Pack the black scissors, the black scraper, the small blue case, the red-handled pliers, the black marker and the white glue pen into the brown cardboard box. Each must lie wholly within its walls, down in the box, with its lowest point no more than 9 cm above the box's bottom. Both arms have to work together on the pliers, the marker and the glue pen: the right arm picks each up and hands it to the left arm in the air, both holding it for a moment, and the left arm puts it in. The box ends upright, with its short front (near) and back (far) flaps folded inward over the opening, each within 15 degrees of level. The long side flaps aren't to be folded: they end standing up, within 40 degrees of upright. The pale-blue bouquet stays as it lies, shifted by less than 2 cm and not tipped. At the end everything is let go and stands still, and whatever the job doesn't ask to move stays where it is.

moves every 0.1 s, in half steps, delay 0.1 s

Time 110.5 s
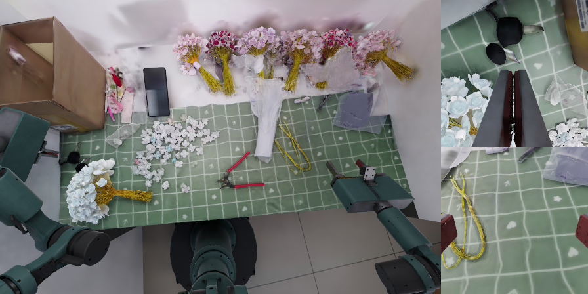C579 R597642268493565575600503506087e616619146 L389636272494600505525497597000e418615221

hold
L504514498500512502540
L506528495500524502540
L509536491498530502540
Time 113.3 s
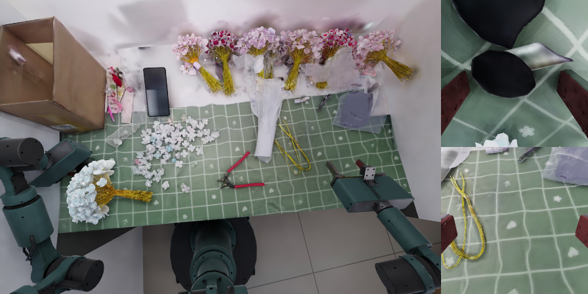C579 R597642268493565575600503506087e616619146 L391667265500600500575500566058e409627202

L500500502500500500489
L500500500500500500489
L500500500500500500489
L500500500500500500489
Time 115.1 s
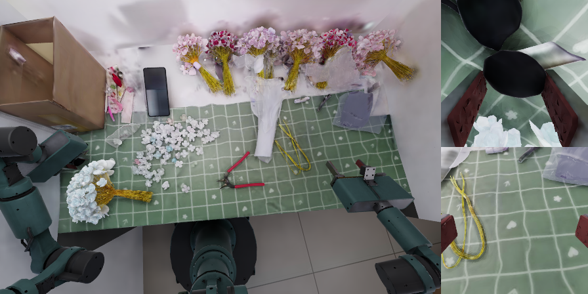C579 R597642268493565575600503506087e616619146 L392655269498600501568501573037e412623211

L534394529506488500500
L531392537510482499500
L525390538514476497500
L521388540518472495500
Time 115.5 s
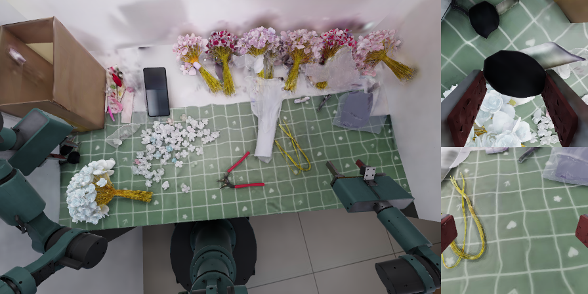C579 R597642268493565575600503506087e616619146 L398632276498600507557495582037e417613224

L519388542520468496500
L512392553518466495500
L505398563518464495500
L494414578516464495500e520418550
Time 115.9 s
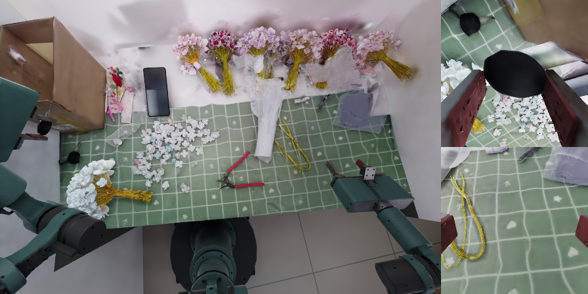C579 R597642268493565575600503506087e616619146 L401609287497598520533482593037e422599236

L483426591513466493500e510416549
L472446600509468493500
L463464605507472493500
L459486607505474492500
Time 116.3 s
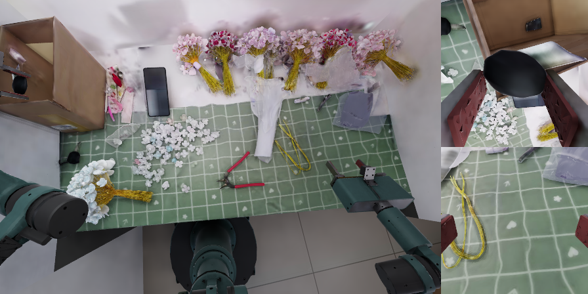C579 R597642268493565575600503506087e616619146 L395598308496597526507475596037e421583245

L457504607503476492500
L465538587502482494500
L472568572502486496500
L486596545500490496500
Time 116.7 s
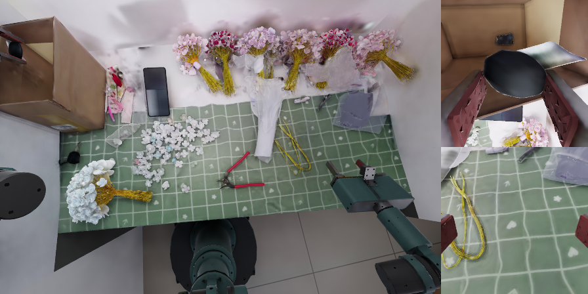C579 R597642268493565575600503506087e616619146 L388607328496596526492473596037e413576249

L494608524e481552484
L499616514e482558480
L499620510
L495618510
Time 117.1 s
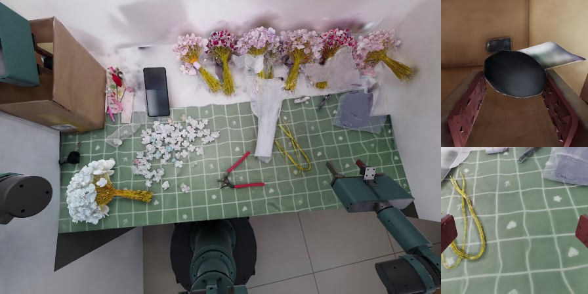C579 R597642268493565575600503506087e616619146 L387631333497596527490472596037e409584247

L489616509
L483606509
L479596508
L485568511
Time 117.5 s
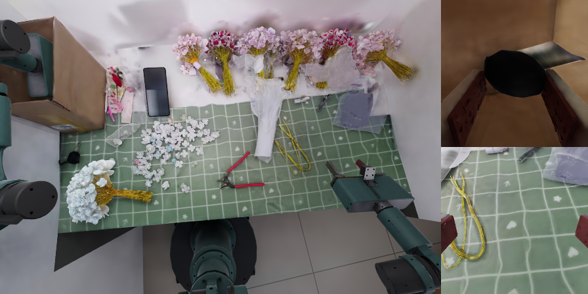C579 R597642268493565575600503506087e616619146 L384654335497596527490473596037e405589244

L493544509
L497526508
L498514506
L500506504
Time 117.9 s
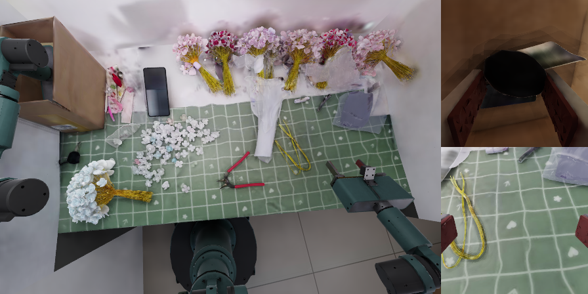C579 R597642268493565575600503506087e616619146 L384662336497596527490473596037e402588245

hold
hold
hold
L500498502500500500525
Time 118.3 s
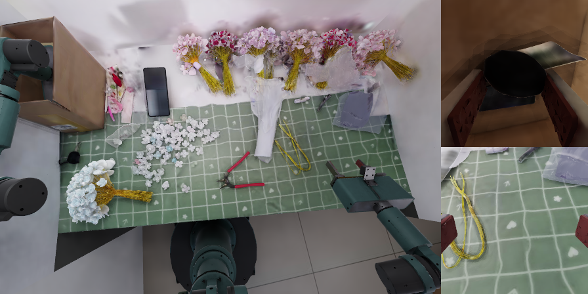C579 R597642268493565575600503506087e616619146 L384662336497596527490473596037e402588245

L500498500500500500525
L500500500500500500512
hold
hold
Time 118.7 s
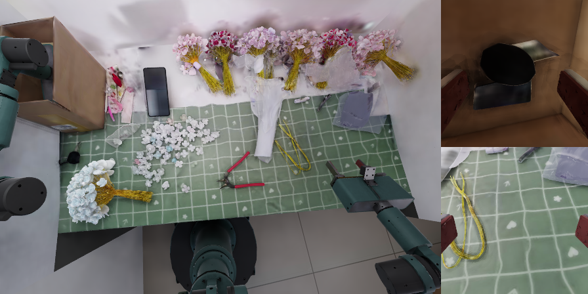C579 R597642268493565575600503506087e616619146 L384662336497596527490473596061e402588245

hold
L504476494
L509452489
L515424485
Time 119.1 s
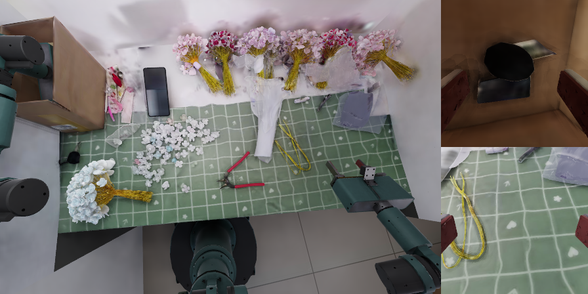C579 R597642268493565575600503506087e616619146 L384655336497596528489472595061e404588245

L518404481
L511394485
L503388490
L494384500
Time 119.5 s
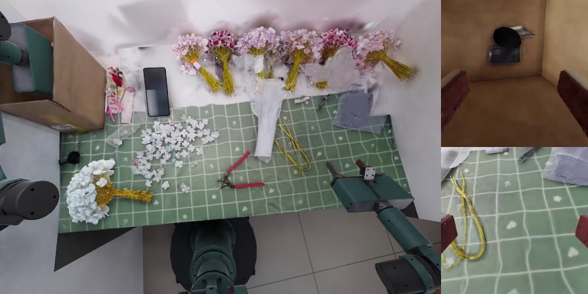C579 R597642268493565575600503506087e616619146 L386633332497596527489473596061e408585246

L488384503
L488382501
L490382499
L512402481502504504500e495470510
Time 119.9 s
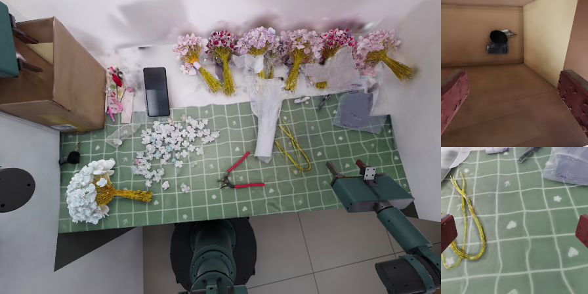C579 R597642268493565575600503506087e616619146 L384608332497596527489473596061e408576250

L533422463502508504500e512500501
L557466438498510504500
L574492424498512506500
L583514418497512508500
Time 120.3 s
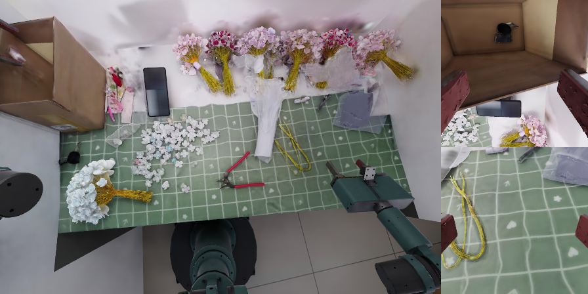C579 R597642268493565575600503506087e616619146 L395597320495596527498473596061e414578248

L583522420497512508500
L579530418496514506500
L575534416496514506500
L553552412491518507500
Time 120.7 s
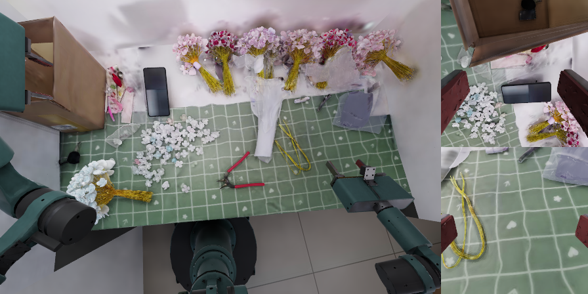C579 R597642268493565575600503506087e616619146 L412602302492596526509474596061e426591240

L533566410487522509500
L498582420485522509500
L474590430483522507500
L453592438481520507500
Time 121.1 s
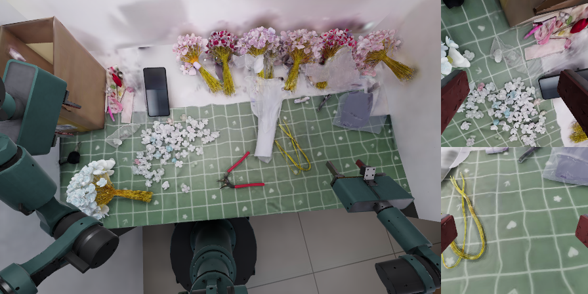C579 R597642268493565575600503506087e616619146 L413618284490598518526485595061e427606229

L444592447481522507500
L437590457484518505500
L433590462486514505500
L432582472492508503500
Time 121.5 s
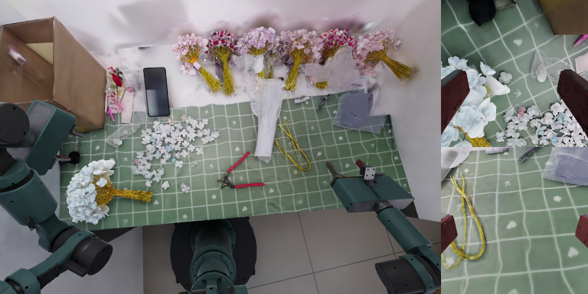C579 R597642268493565575600503506087e616619146 L400638275488599507541498591061e418617219

L431574482496504502500e467530459
L446554492e478518472
L464536495
L484518497
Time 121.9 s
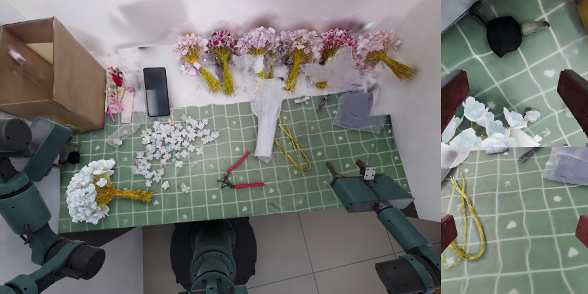C579 R597642268493565575600503506087e616619146 L388650272488599506542500591061e412622212

L496504498
hold
hold
L500526498498502498500
L500550496498504498500
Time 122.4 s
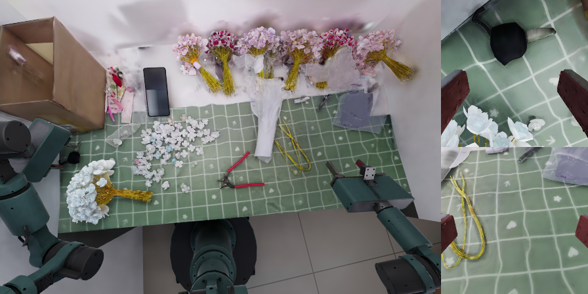C579 R597642268493565575600503506087e616619146 L388652272488599506543500590061e410624210

L496560496498504496500
L490564497498504496500
L484548503
L479530508
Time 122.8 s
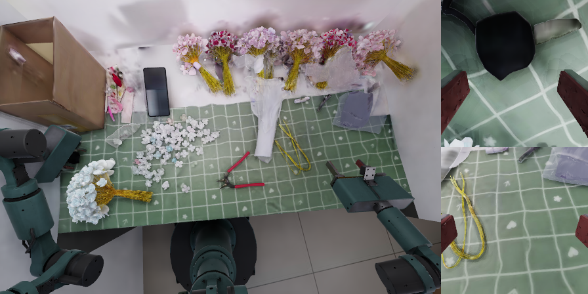C579 R597642268493565575600503506087e616619146 L386665271491599504545500589061e409626206

L485514507
L494506504
L496502504
hold
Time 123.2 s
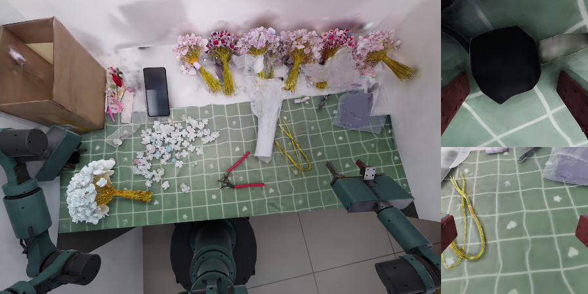C579 R597642268493565575600503506087e616619146 L384666273491600505545500589061e407626205

hold
hold
hold
L500500500500502500495
L500500500500502500495
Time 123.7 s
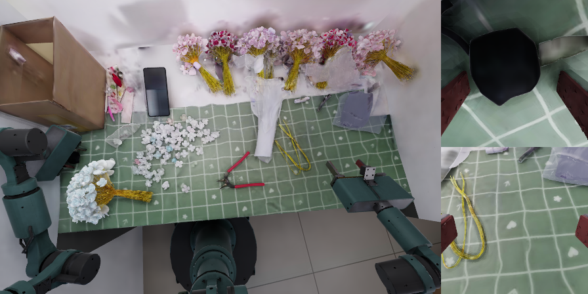C579 R597642268493565575600503506087e616619146 L384666273491599505545500589058e407626205

L500500500500500500489
L500500500500500500489
L500500500500500500489
L500500500500500500489
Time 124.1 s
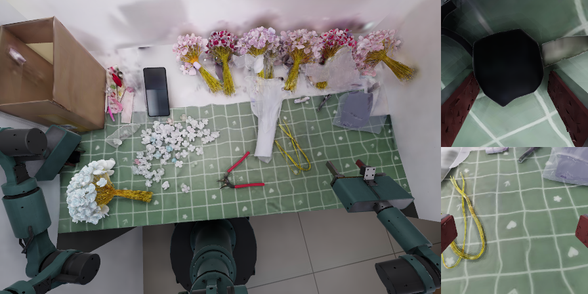C579 R597642268493565575600503506087e616619146 L384666273491599505546500589042e407626205

L500502500500500500489
L500500500500500500489
L500500500500500500489
L500500500500500500495
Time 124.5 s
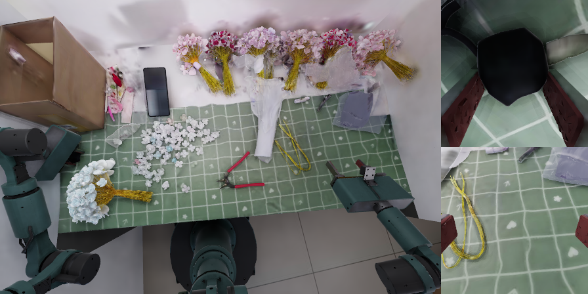C579 R597642268493565575600503506087e616619146 L384666273491599505546500589041e407626205

L500500500500500500495
L500500500500500500495
L500500500500500500505
hold
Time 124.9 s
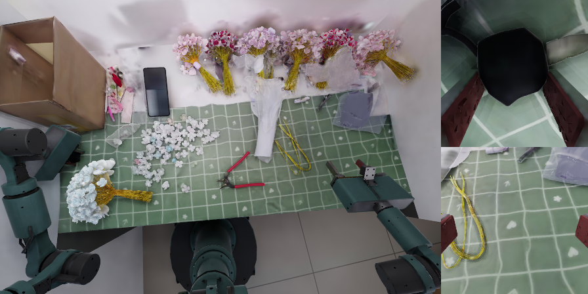C579 R597642268493565575600503506087e617619146 L384666273491599505546500589041e408626206

hold
R500500500500500500495 L516484499
R500500500500500500495 L530468496
R500500500500500500489e544490508 L524442498500498502500
R500500500500500500489e557486511 L516420499500496502500
R502500500500498498489 L526406498504496500500
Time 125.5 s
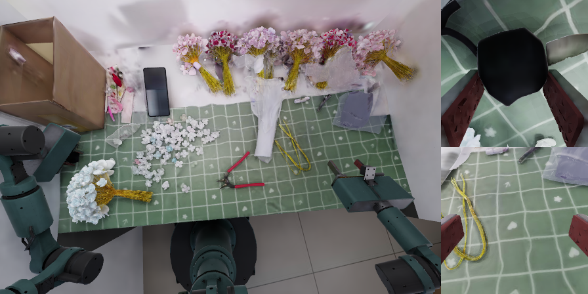C579 R597641268493565576600503506074e621618147 L388655272490599504544501590041e411623210

R500500500500500500489 L535398495
R498500500500500500489e547486512 L532392503508490499500
R500500500500500500489e557482513 L525388514516480495500
R502500498500500500489 L518388526519476493500
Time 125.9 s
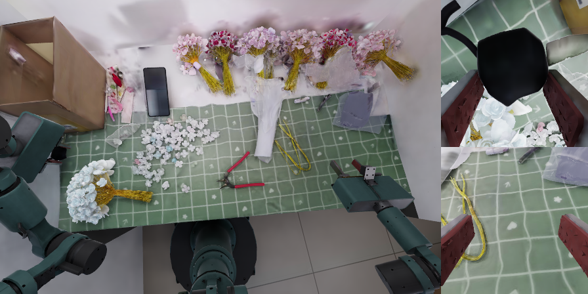C579 R598641268494565576600503506057e625617148 L395632273491599510536494593041e415616221

R500500500500500500489 L511390535521476494500
R498502500500500500489 L506396553519476493500
R500500500500500500489 L503402564517476493500e527418564
R500500500500500500489e527492508 L498414580513478493500e523416560
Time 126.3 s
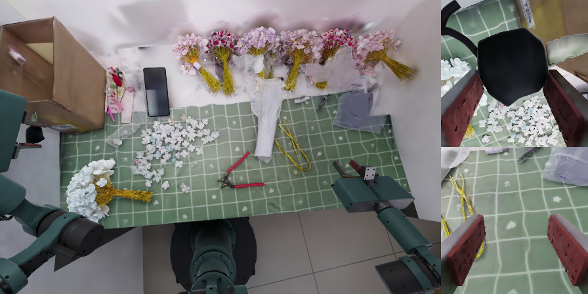C579 R597641268494565576600503506040e628616148 L396610283492597522517480596041e419602234

R500500500500500500489e524492506 L495428592509480493500
R500500500500500500491 L490444600507482493500
R500500500500500500495 L487456605503486492500
L485464609500488494500
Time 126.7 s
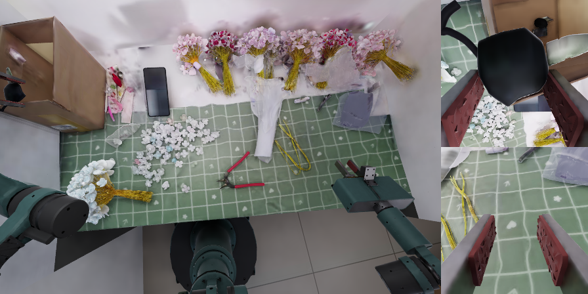C579 R597642268493565575600503506028e629616150 L395598304494597524502476597041e419584245

L483468611500486494500
R496498520494512505500 L482492597498488494500
R493498540485524509500 L483516585496490494500
R487492563481534514500 L486556553492492495500
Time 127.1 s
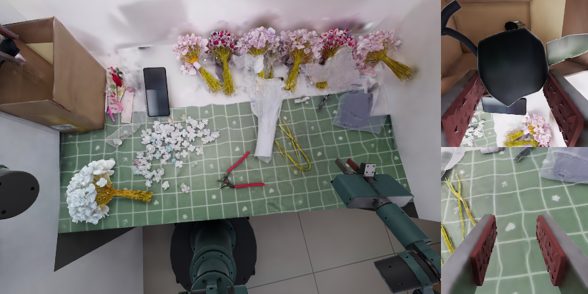C579 R597642272498569572600506497028e624621162 L391598326497598521492479597041e412571251

R484490579474542518500 L486584525490496497500
R481488587474544520500 L490604503488498497500e468534495
R481488589474546520500 L491612489488498499500e473548490
R481496585472546518500 L491618485488500499500
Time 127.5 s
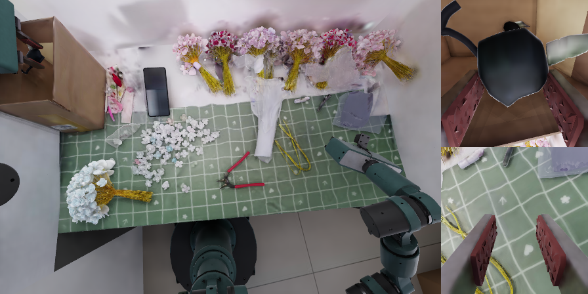C579 R594641289509584554591516461028e606630198 L389618328498599514489486598041e406572251

R481496585472546518500 L493616485490500499500
R483500585472546520500 L491614485492500499500
R481504585472546520500 L491614483492500499500
R483510585470546518500 L493604483
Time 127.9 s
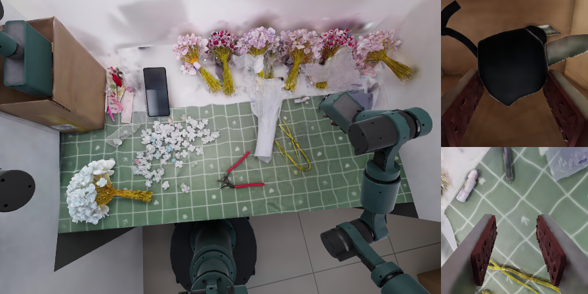C579 R590642308511595530568515428028e591620229 L387644325499600507489492599041e403580249

R483514585472546518500 L495596486
R483518581474544518500 L497572492
R486524577474542518500 L498548496
R491520557481532513500 L498526500
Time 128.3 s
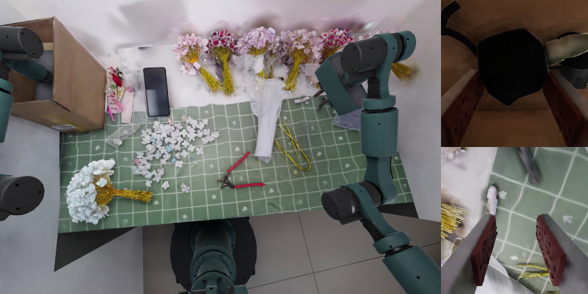C579 R585648325503600506538505407028e586603249 L387660323499600507489493599041e402585247

R493514540487522509500 L500516502
R498506520494510505500 L500508502
R504498504
R504498500
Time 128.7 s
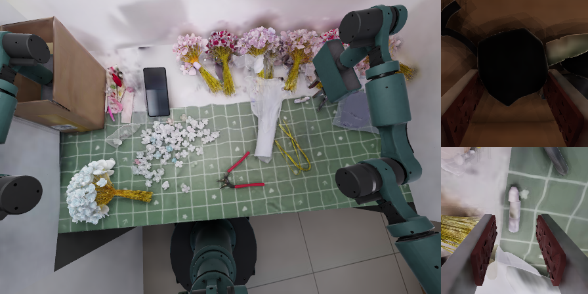C579 R584649330499600501529501404028e586593258 L386662323499600506489494599041e401585247

hold
hold
hold
hold
hold
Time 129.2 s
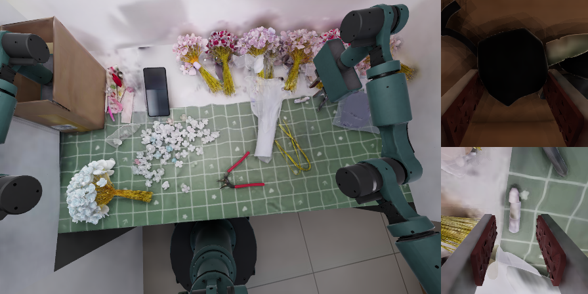C579 R584649330499600501529501404028e586593258 L386662323499600506489494599041e401585247

hold
R500524502500502500500 L500500500500500500514
R498546502 L500500500500500500511
R498560500498502500500
R498566502500504500500
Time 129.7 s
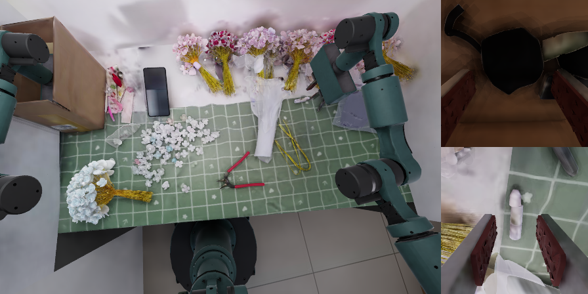C579 R584657330499600500528500404028e586594257 L386662323499600506489494599052e401585247

R498550500
R500536498
R500522500
R500510500
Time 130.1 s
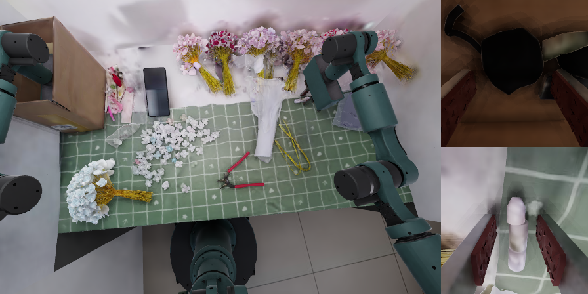C579 R583666330499600501527501404028e587595256 L386662323499600506489494599052e401585247

hold
hold
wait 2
R500500500500500500495
R500500500500500500495
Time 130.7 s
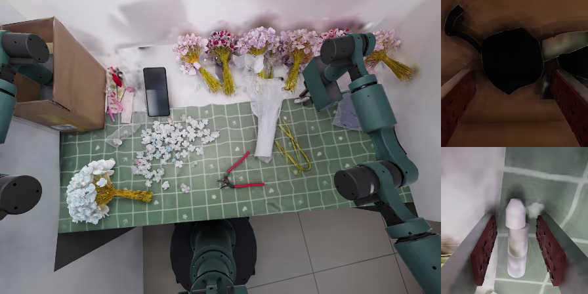C579 R583666330499600501527501404025e587595256 L386662323499600506489494599052e401585247

R500500500500500500489
R500500500500500500489
R500500500500500500491
R500500500500500498492
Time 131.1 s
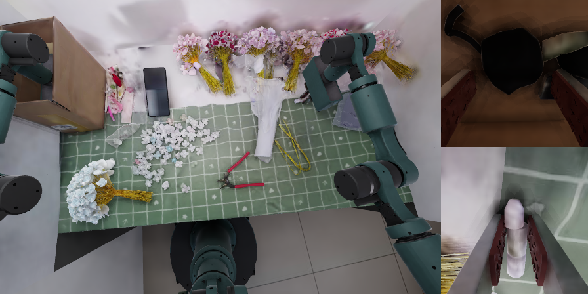C579 R583666330499600501527501404013e587595256 L386662323499600506489494599052e401585247

R500500500500500500493
R500500500500500500495
R502500500500500498495
R500500500500500500505 L502480502
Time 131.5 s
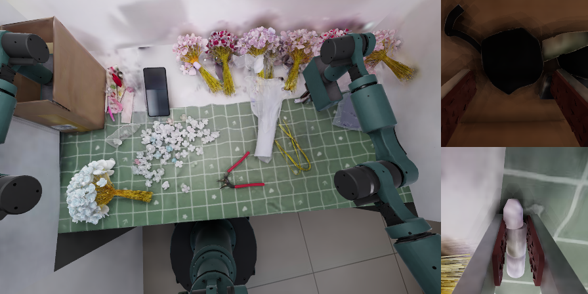C579 R584666330500600501526501404013e587595256 L386662323499600506489494599052e401584247

L505458506
R500478500 L507430511
R500454500 L509412513
R496430494500500502500 L505400510504500500500
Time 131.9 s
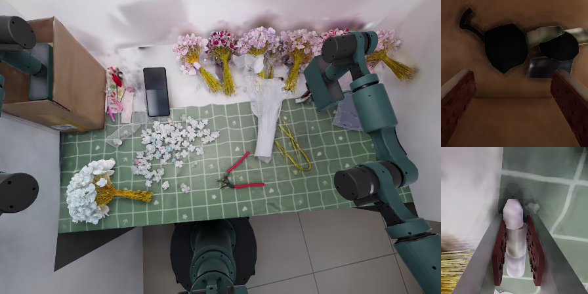C579 R584662330500600500526500403013e586595256 L387648325499600506489494599052e402581248

R493414487500500504500 L502396504506500500500
R469408483499502514500 L498398496508500501500
R449406480498502524500 L497398490510500501500
R426422476497504536500 L495400486512500501500e500506498
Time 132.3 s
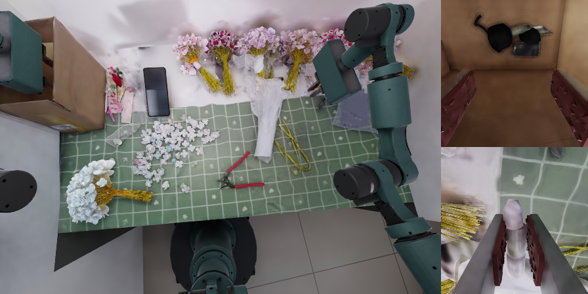C579 R578642326490599499525502403013e585594257 L387625325498599513489487599052e404579249

R408440474494506544500 L493398483514502501500e494502500
R398450472494504546500e490508495 L498400480512502499500
R394456471494504548500e489516487 L502400480510500497500
R398458474496504548500 L526412480509502487500
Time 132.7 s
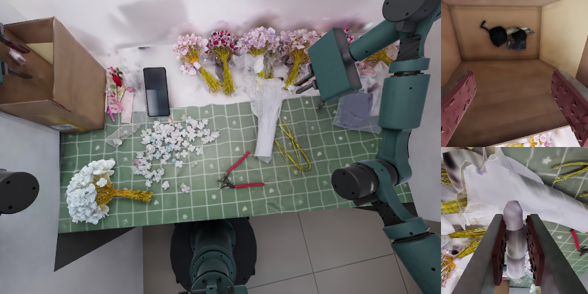C579 R556630321456590497520506402013e581595256 L386603321499598522489478597052e406577250

R396456472496506548500 L548424476508506479500
R396456472494506548500 L574454476501508468500
R396456472494504548500 L594478476497510460500
R396456472494504548500 L602488474495512457500e526498496
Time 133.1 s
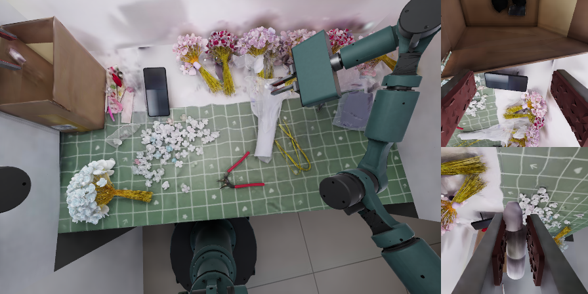C579 R533620315426568496513508401013e574600250 L401592316523595523489479597052e411572251

R396456474494506548500e467532461 L604496474494512455500e525504494
R394456471496506548500e466534455 L604494474494512453500
R396456472496504548500 L603492472492512451500
R398456472494506548500 L603490472492512451500
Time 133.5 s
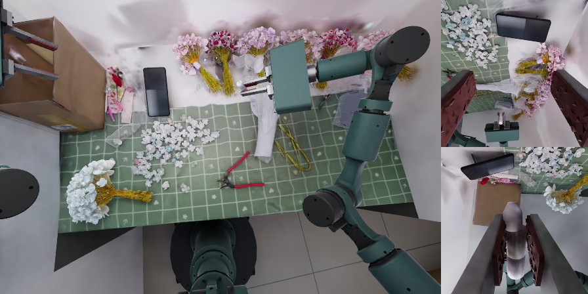C579 R510610309407536498506508400013e564605241 L424590310557581515492488599052e418573249

R398454472494506550500 L605486472492512451500
R396454472494504550500 L605486470492514449500e531520484
R398456472494504548500 L603484470492514447500e530526482
R404458472494506544500 L601486470492514447500
